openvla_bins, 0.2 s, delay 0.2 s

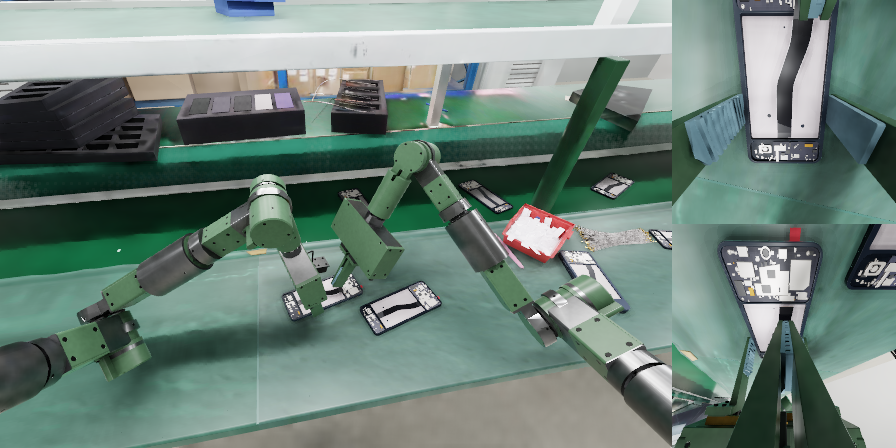R 6 116 653, -41 80 44, 44 60 -67, 0. L -54 148 659, 15 69 71, 43 60 -67, 70. Base. Camera 565, 1 -75 -66

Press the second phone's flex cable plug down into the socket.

129 128 130 128 130 129 0 128 128 129 128 128 128 87 128 128 128
